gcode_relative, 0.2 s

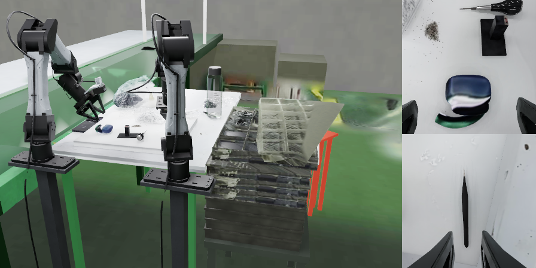R 313 -99 87, 35 10 -93, 29 -96 0, 29. L 329 212 75, 16 -64 -75, -96 -26 2, 94. Camera -901 -545 552, 89 25 -37, 27 -96 1

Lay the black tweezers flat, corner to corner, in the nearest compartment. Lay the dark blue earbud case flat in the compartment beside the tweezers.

T1 G91 G1 X7.3 Y4.2 Z-18.3 A0.1 B-0.2 C0.4 S27.9
T2 G91 G1 X3.0 Y-9.3 Z-12.9 A0.5 B-0.1 C0.4 S93.2
